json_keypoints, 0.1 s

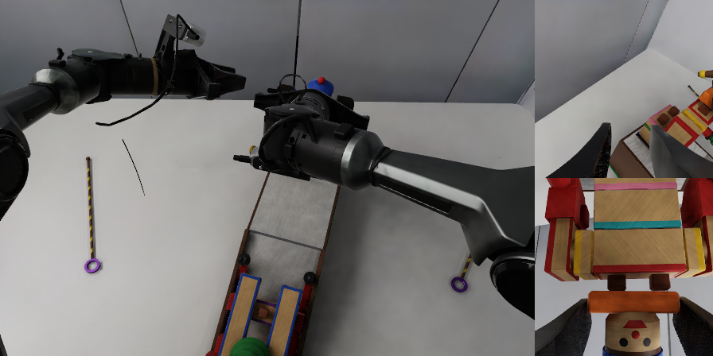R 425 -69 229, 81 -24 -53, 29 96 1, 59. L 495 71 221, 40 -84 -36, -77 -52 36, 26. Camera -35 5 665, 58 1 -81, 1 -100 0
{"right": {"points": [327.8, -40.2, 292.4, 414.0, -106.8, 228.3, 436.7, -30.8, 228.9]}, "left": {"points": [446.3, 172.2, 263.7, 477.0, 58.9, 229.4, 512.7, 83.2, 212.5]}}

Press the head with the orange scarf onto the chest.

{"right": {"points": [327.6, -39.4, 294.6, 416.7, -98.6, 231.2, 435.0, -35.8, 232.0]}, "left": {"points": [446.2, 172.2, 263.5, 476.9, 58.9, 229.2, 512.6, 83.3, 212.3]}}
